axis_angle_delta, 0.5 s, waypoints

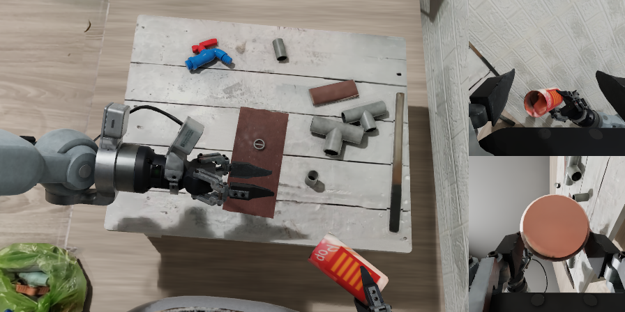R 221 -187 396, 92 34 -18, -19 -1 -98, 56. L 333 -31 482, 1 -100 -6, -58 -6 82, 85. Camera 129 -3 1239, 30 3 -95, 11 -99 0

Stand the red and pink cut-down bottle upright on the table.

right position: 4.7 2.7 4.1; rotation: 0.87 -0.49 0.06 15.4; gripper: 1.5
left position: 0.0 0.0 0.2; rotation: -0.67 -0.25 -0.70 0.2; gripper: 8.5
